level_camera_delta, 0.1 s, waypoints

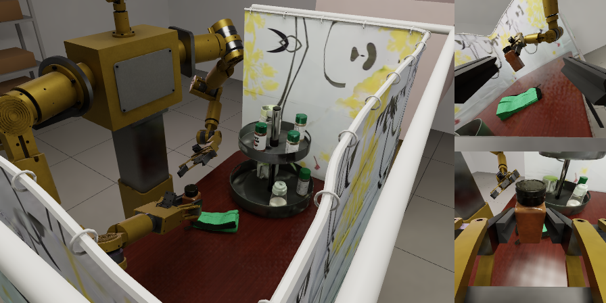R -106 635 778, 32 42 85, 93 0 -36, 41. L -130 692 1024, -24 -18 -96, -83 55 10, 90. Camera 803, 0 52 86, 100 0 0

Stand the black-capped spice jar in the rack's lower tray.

R500500500500500500459 L499500502500501499501
